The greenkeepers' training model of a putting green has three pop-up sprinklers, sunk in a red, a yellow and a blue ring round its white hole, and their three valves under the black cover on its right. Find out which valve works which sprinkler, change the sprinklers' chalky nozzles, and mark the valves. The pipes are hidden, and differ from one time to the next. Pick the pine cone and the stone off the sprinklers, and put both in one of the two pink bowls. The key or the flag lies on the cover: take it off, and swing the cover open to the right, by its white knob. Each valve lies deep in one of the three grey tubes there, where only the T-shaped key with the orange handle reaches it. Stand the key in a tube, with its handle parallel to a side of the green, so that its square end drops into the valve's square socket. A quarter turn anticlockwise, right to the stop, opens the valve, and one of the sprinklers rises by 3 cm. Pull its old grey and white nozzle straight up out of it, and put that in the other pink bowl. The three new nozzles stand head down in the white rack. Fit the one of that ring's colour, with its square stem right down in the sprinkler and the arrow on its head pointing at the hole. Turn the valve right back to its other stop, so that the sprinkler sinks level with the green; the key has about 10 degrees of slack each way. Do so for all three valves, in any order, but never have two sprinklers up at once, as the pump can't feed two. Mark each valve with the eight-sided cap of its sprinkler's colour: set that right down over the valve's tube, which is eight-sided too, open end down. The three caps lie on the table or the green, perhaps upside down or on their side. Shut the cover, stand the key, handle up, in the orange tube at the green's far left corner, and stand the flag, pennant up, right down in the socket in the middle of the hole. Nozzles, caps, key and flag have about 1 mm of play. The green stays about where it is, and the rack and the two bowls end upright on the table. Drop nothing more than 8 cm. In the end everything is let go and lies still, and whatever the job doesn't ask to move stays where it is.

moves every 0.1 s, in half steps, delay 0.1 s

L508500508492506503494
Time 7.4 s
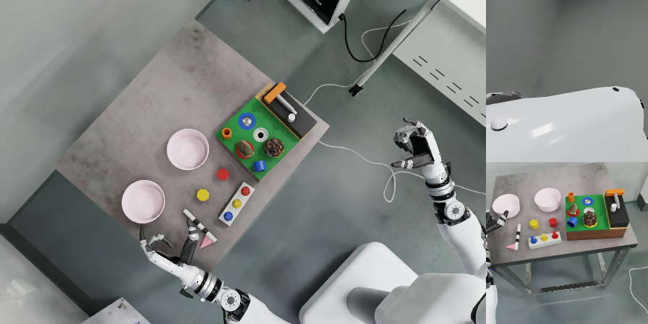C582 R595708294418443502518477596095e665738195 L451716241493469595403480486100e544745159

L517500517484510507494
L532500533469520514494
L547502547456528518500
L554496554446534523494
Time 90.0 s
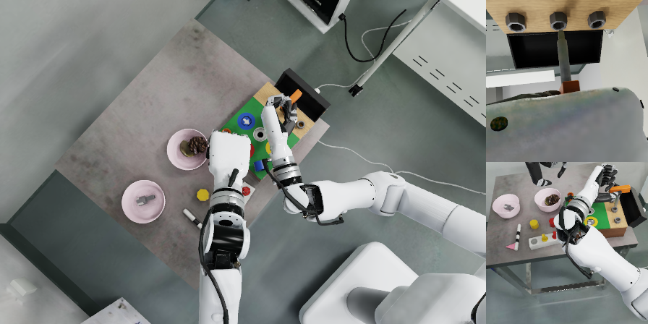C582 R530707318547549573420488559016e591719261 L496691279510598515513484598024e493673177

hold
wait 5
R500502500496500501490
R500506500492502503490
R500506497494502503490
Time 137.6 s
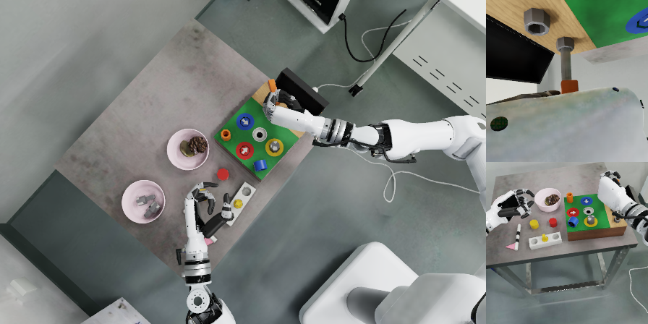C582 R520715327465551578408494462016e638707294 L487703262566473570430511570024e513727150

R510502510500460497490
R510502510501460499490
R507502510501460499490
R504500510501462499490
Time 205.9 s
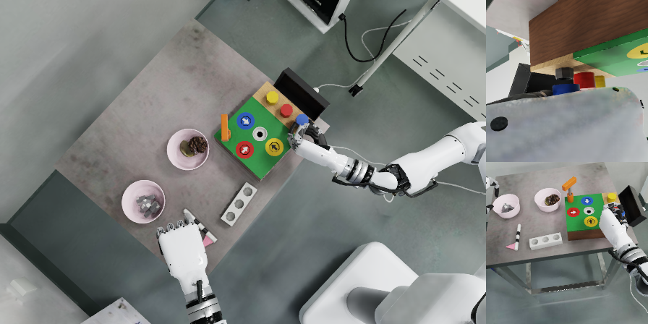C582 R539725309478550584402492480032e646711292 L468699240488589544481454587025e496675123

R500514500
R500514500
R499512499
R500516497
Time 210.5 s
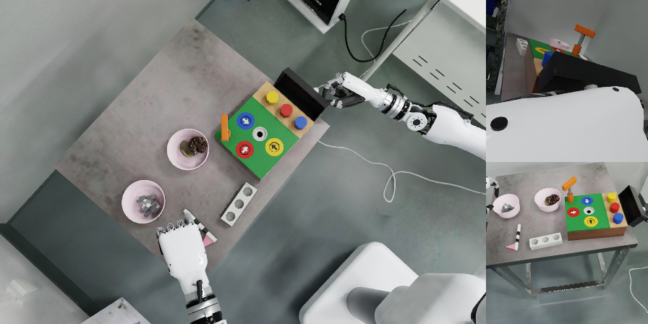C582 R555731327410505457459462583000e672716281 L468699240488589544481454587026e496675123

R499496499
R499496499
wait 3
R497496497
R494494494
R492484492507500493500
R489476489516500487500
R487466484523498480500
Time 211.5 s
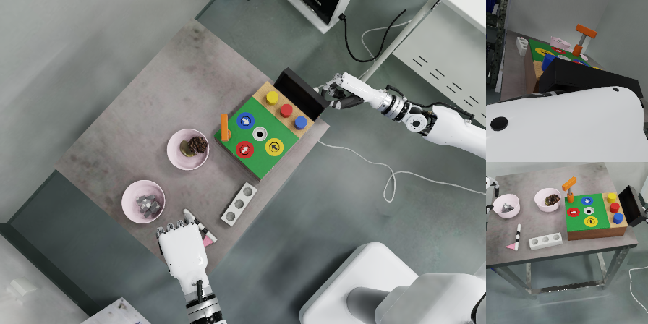C582 R554730326410510458458461582000e672714282 L468699240488589544481454587026e496675123

R484464482525498477500
R480462477527498476500
R479466476527498476500
R477470472528498477500
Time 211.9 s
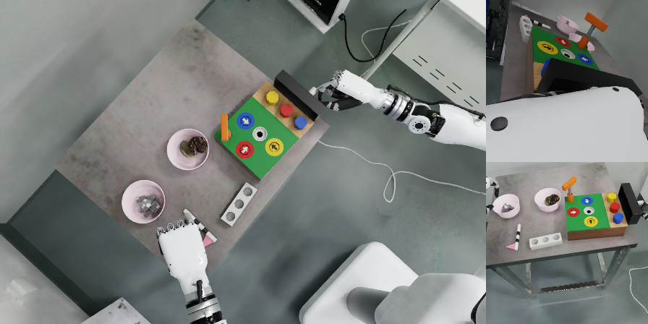C582 R550724323414533462450455574000e673708285 L468699240488589544481454587026e496675123

R473474470528498477500
R470480467527498476500
R469484469527498476500
R468488467527498479500
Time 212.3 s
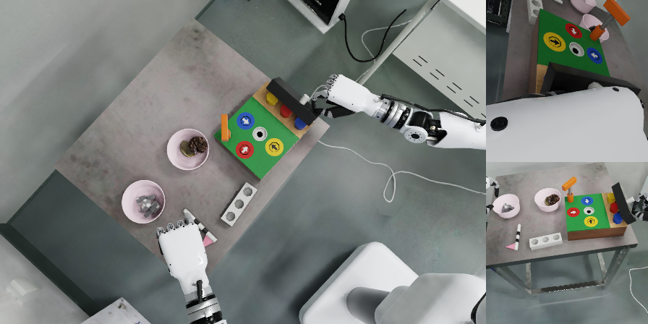C582 R546721317422556471441451564000e669704289 L468699240488589544481454587026e496675123

R466492469527498479500
R469498472523498480500
R470498476523500483500
R475498480520500486500
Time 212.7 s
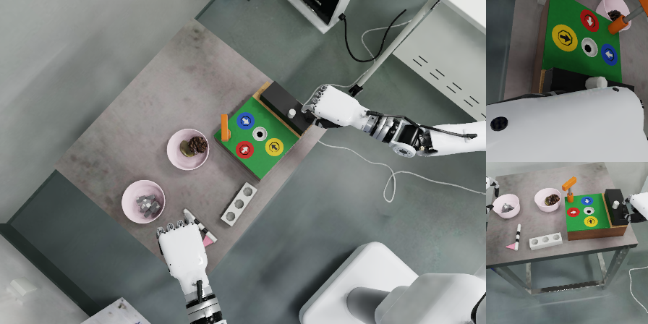C582 R541724311434573483432452555000e661703293 L468699240488589544481454587026e496675123

R476498479516498487500
R483500486511498492500e472508503
R487502487506498494500e482514499
R494508492
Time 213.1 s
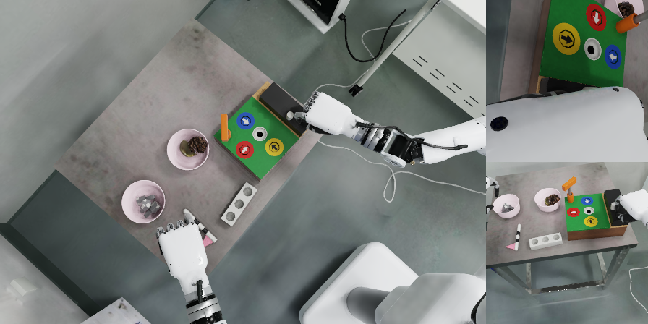C582 R538723309441580492427451549000e654703295 L468699240488589544481454587026e496675123

R497506494
hold
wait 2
R503492500 L493500490
R507482501 L484498479
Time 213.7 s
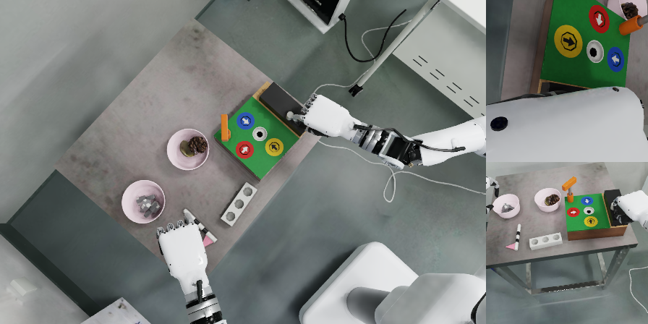C582 R537724308442581491427452548000e653703295 L468699240489589544481454587026e496675123

R501468493504496501514 L475498466
R496462484510492499506 L470496459
R470470459521482496500 L472498463
R446478438531474494500 L476498470
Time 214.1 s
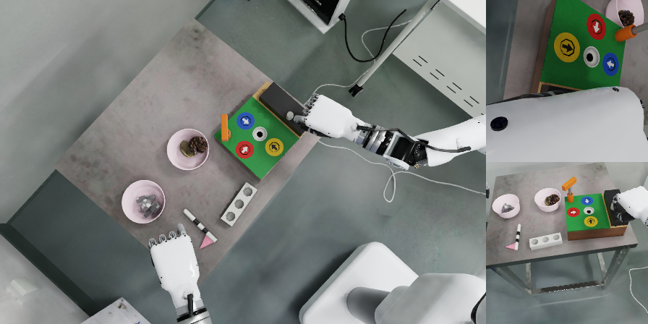C582 R537719305443582493424451543005e651701296 L464698233489589544481454587026e499673118

R421490412538466493511e419514501 L489500483
R407496401542462494511e405518496 L496500493
R401518390540460492512
R400512394542460492510
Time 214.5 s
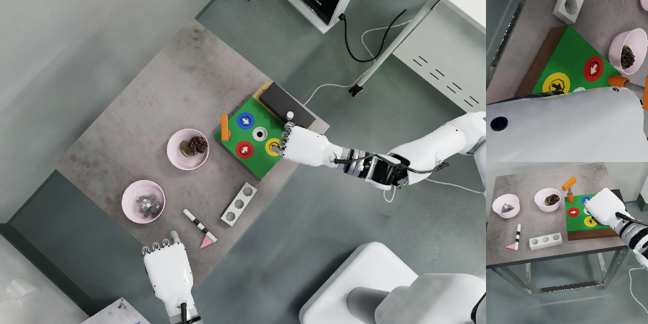C582 R522720288449586505414449508010e637702296 L462698230488589544480454587026e500671116

R401512395542460492513
R401514395542460492510
R403518397544460493511e395500463
R403520397542460494509e395500455
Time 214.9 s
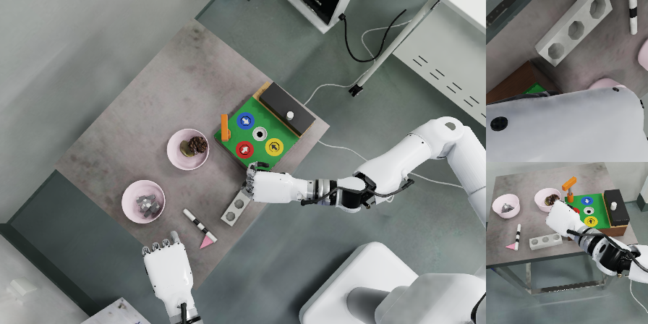C582 R503725269453586520414460468022e616701292 L462698230488589544480454587026e500671116

R407536392540462492508
R407534392541462490506
R414528399538464493505
R420526408535468496500
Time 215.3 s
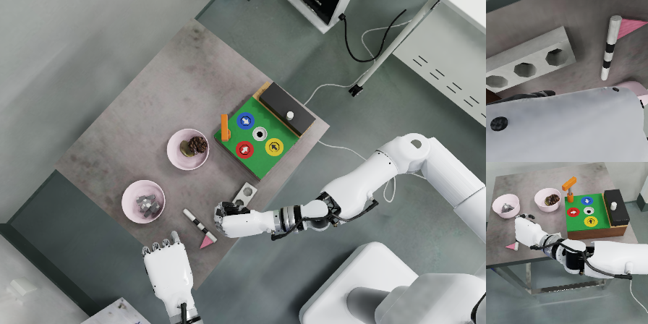C582 R485734249452581533425481437028e597699283 L462698230488589544480454587026e500671116

R441520432524478496500
R460510449516484496500
R480502475508492500500
R493498490e497508492
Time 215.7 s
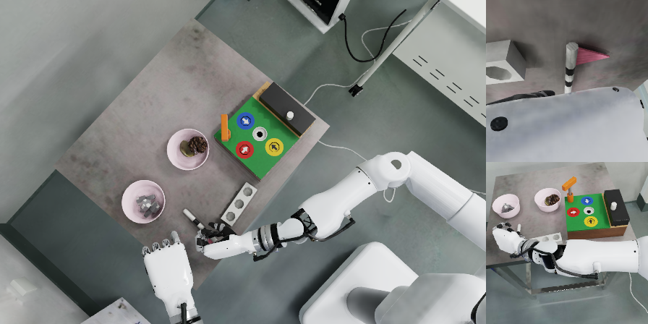C582 R474739237449577539434495425029e586696273 L462698230488589544480454587026e500671116

hold
R503508500
R501506501
hold
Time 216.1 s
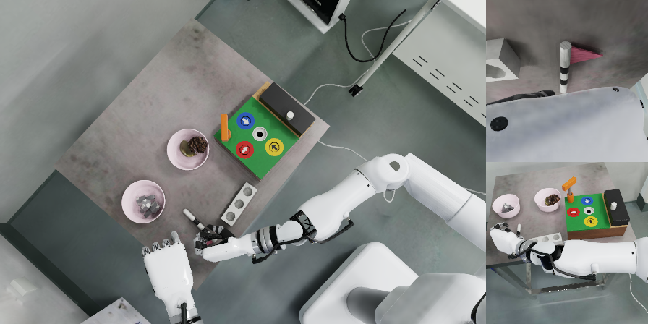C582 R474738237448576539435494424029e585697272 L462698230488589544480454587026e500671116

hold
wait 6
R497512503
R492524506
R489534508
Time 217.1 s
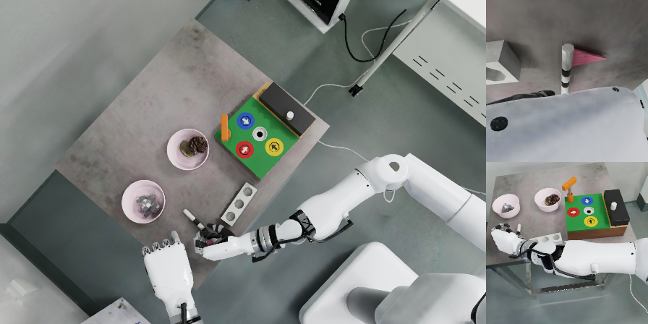C582 R473740238449576539435495424029e585698272 L462698230488589544480454587026e500671116

R487540507
R492532506
R494518500
R497510497499500499490
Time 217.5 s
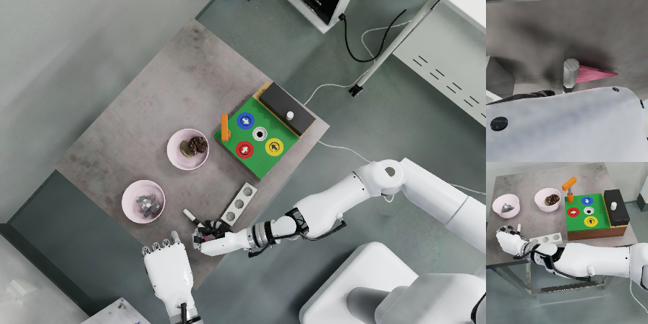C582 R471747239449577539435495424029e585701269 L462698230488589544480454587026e500671116

R500510497500500500490
R500508497500500500490
R500508497499500499494
R500506497499500499483
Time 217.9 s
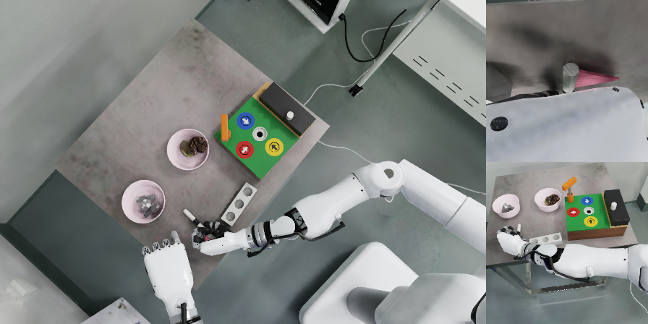C582 R471748240449576539435495425019e585702269 L462698230488589544480454587026e500671116

R503506497499500499484
R501504496499500499493
R503504497499500499493
R503504497499500499493
R503504497
R501504496
R501504496
R503504497
R503504497
R503504497
R501504496
R503504497
R503494497
R503486497
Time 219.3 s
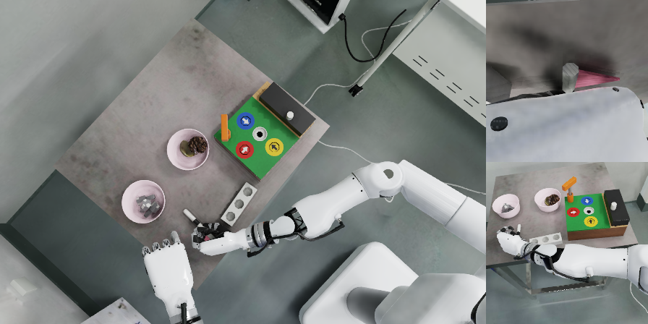C582 R471748239449577539434495425011e585702269 L462698230488589544480454587026e500671116

R504462510496502499493
R508442523490504499493
R521424550480510494493
R535418572469516489493
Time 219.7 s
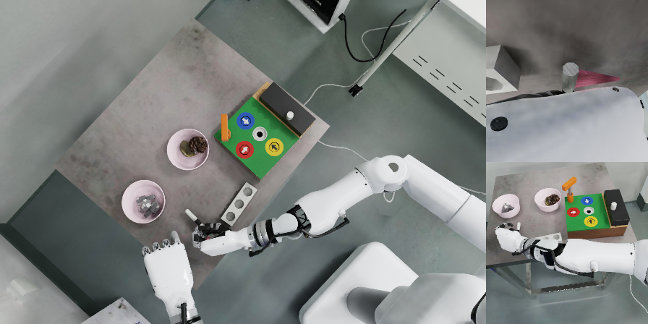C582 R473741240453581534433491426011e587698273 L462698230488589544480454587026e500671116

R548414596463522486493
R556416610458524483493
R561422617458524483493
R561428623460524483493e562476548
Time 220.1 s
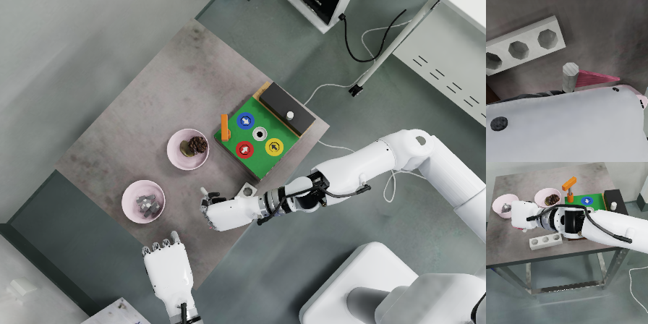C582 R484725256467594510422479441011e596692285 L462698230488589544480454587026e500671116

R563434623458524483493e558478541
R566446623456524482493
R568448627455526480493
R566442629452528480493
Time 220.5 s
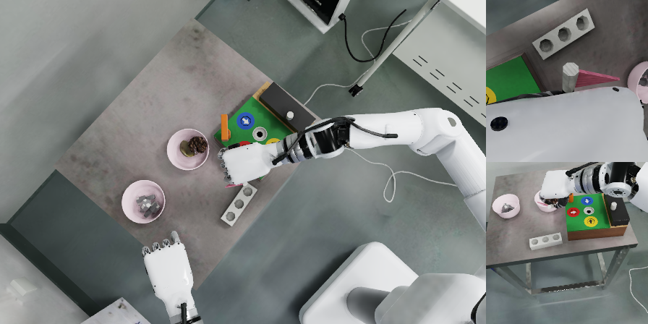C582 R497713278481596481411475462011e607686293 L462698230488589544480454587026e500671116

R558456617448530479493
R551468605446532477493
R534496574445530476493
R518514547443530477493
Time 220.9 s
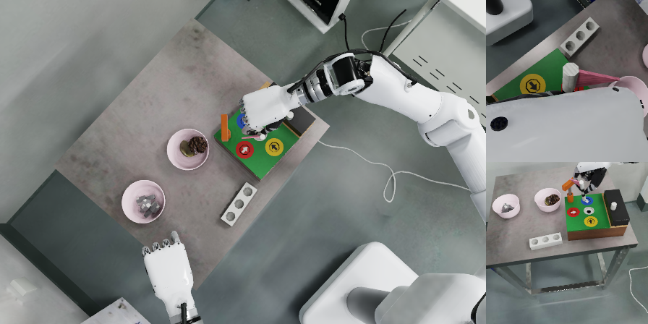C582 R509706299489583446402482491011e609680295 L462698230488589544480454587026e500671116

R504532518455522483493
R499538507465516487493
R497532500480508491493
R497520497494502497493
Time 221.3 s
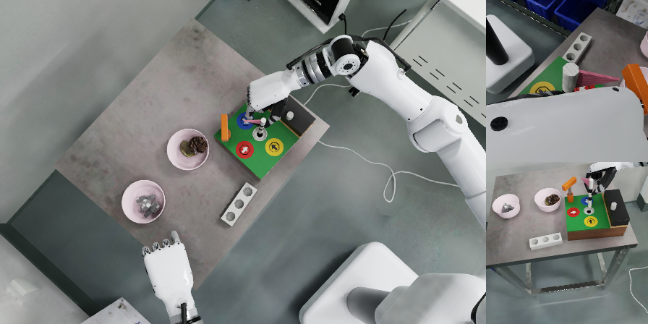C582 R512713304489565425401493509011e604681292 L462698230488589544480454587026e500671116

R496506496
hold
hold
hold
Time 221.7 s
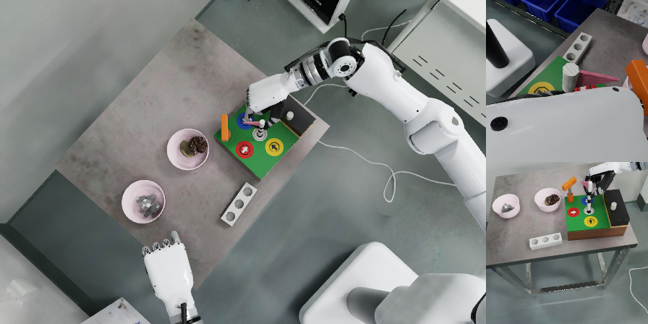C582 R511715303489564424401494509011e602681291 L462698230488589544480454587026e500671116

hold
R500504503499492499493
R504508499503488500493
R494498486501492501493
R496496493
hold
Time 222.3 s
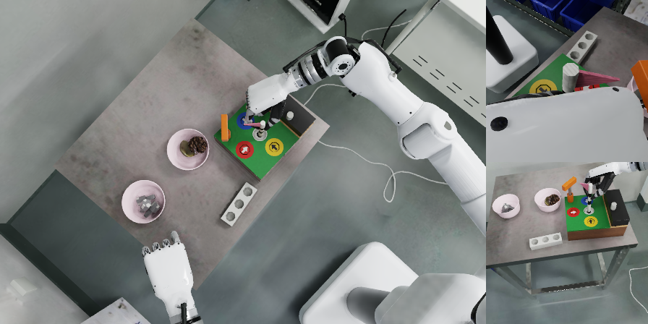C582 R512716303493565424400494504011e598679289 L462698230488589544480454587026e500671116

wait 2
R500498500500506500493
R500498500500512500493
R510504507499524499493
R510506510499534499493
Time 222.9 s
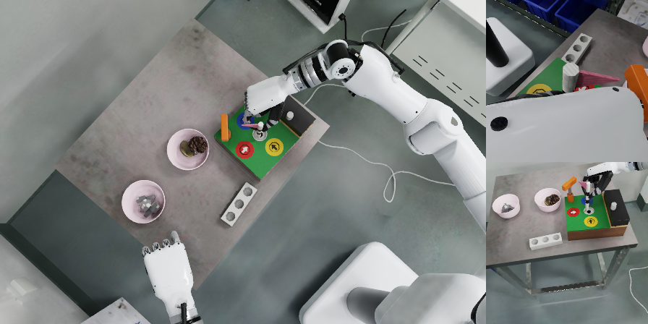C582 R510714302487564424401493511011e604683292 L462698230488589544480454587026e500671116

R513508510500534500493
R513508507499534499493
R510506504499534499493
R508504503500534500493
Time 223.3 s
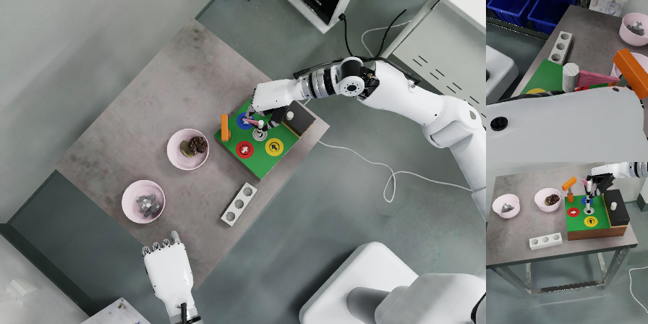C582 R511714303469563429407494536011e618689297 L462698230488589544480454587026e500671116

R507504501499534499493
R506504500499534499493
R503502500500532500493
R501502499500532500493
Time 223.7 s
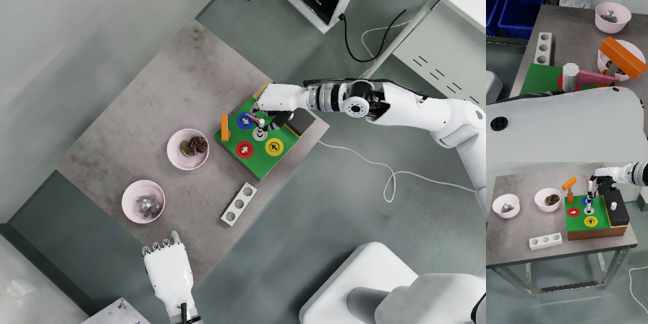C582 R511714304452563439419494559011e623692298 L462698230488589544480454587026e500671116

R501502499500524500493
R500500494500516500493
R500500497500508500493
R499500496
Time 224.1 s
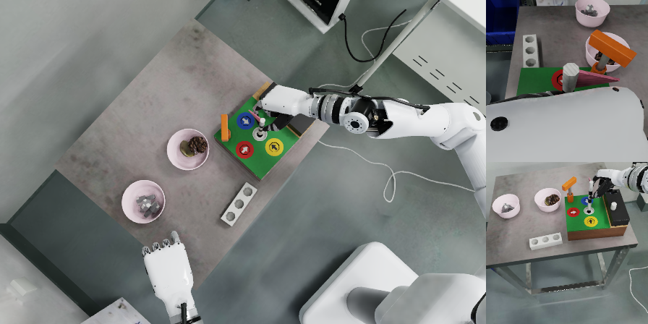C582 R512714304442563448430495571011e623694297 L462698230488589544480454587026e500671116

hold
hold
R500506500
R499510501500500497493
R500514500
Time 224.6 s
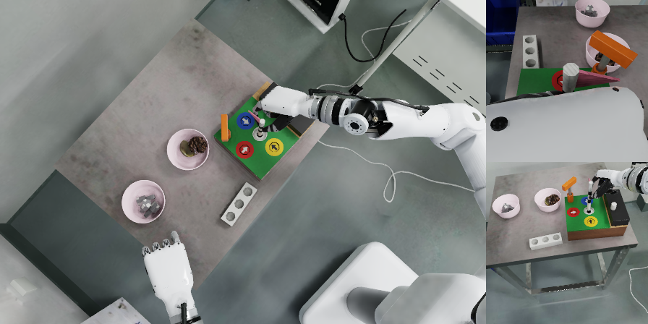C582 R512715304443563448430495571011e623694297 L462698230488589544480454587026e500671116

R500512500
R500514500
R500516500
R500514500
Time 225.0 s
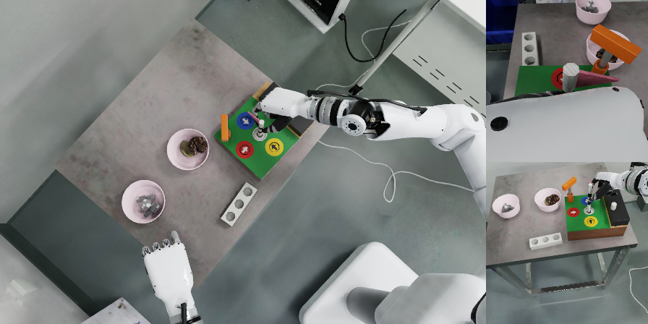C582 R511717304443564448430495571011e623695297 L462698230488589544480454587026e500671116

R501514501
R500514500
R501514499
R501516499
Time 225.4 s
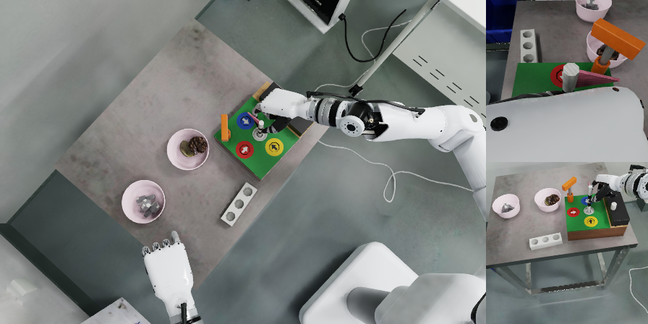C582 R511719304443564448430495571011e623696296 L462698230488589544480454587026e500671116

R500516500
R500514500
R500514500
R500514500
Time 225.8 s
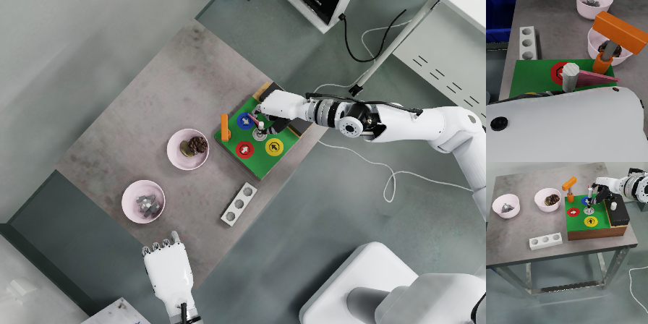C582 R511722304443564448430495571011e624698296 L462698230488589544480454587026e500671116

R501514499
R501508499
R500504500
hold
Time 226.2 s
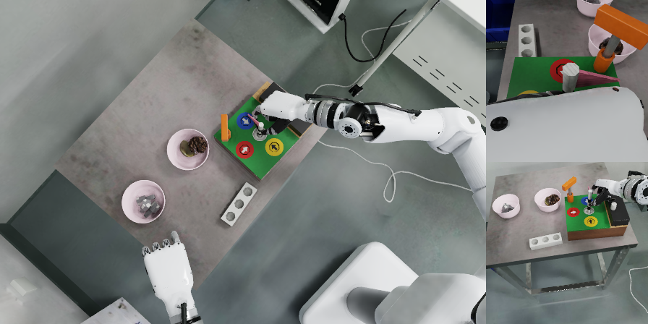C582 R511723304443564448430495571011e624699296 L462698230488589544480454587026e500671116

hold
R500500500500500500522
R500500500500500500522
R501498501500500500513
R501498501500500500505
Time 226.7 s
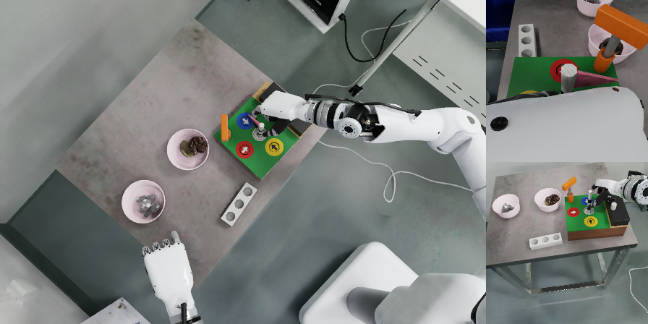C582 R511723304443564448430495571023e624698296 L462698230488589544480454587026e500671116

R504490501
R507484504
R518466513506500500500
R528452520508500500500
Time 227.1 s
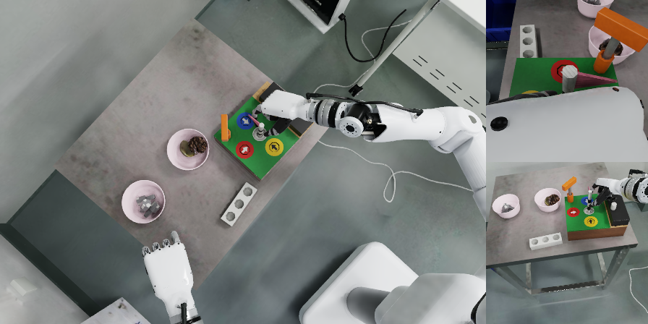C582 R512721304443564448429495571024e625697297 L462698230488589544480454587026e500671116

R544448530521496499500
R558450535530494499500
R555464530528496497500
R545476526524498499500
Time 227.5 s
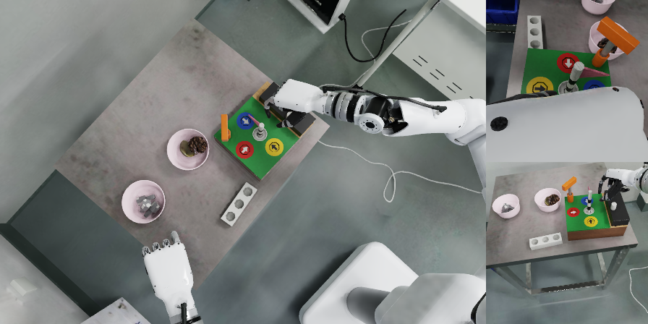C582 R521712308446572456427485567024e632692299 L462698230488589544480454587026e500671116

R524488513513498499500
R511496509
hold
hold
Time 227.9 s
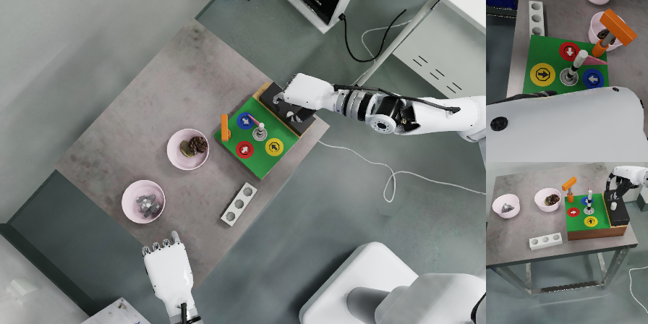C582 R525710311447576462426481564024e636689300 L462698230488589544480454587026e500671116

hold
hold
hold
hold
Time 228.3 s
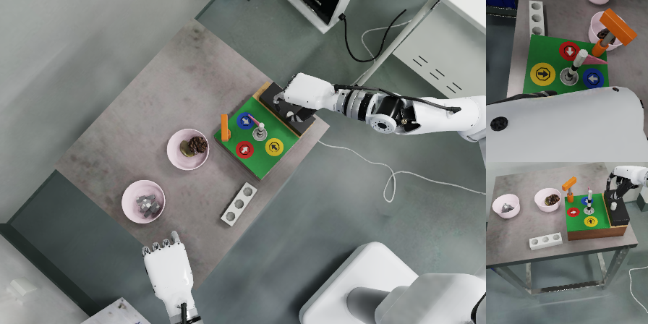C582 R525710311447576462426481564024e637689300 L462698230488589544480454587026e500671116

hold
hold
hold
hold
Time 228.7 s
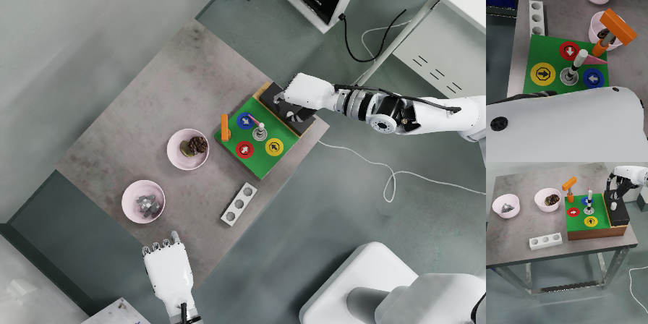C582 R525710311447576462426481564024e637689300 L462698230488589544480454587026e500671116

hold
hold
hold
hold
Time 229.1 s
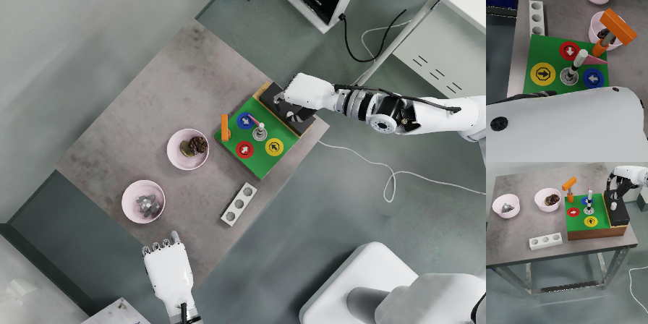C582 R525710311447576462426481564024e637689300 L462698230488589544480454587026e500671116

done
